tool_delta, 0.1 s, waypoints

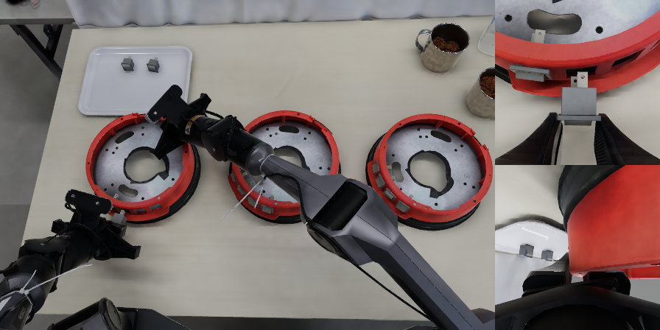R -228 786 436, -65 58 49, -60 0 -80, 13. L -310 790 203, 12 88 46, 95 4 -32, 24. Camera 853, -6 92 39, 100 7 0

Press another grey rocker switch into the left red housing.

R517509507498506499487 L502499504498499500493
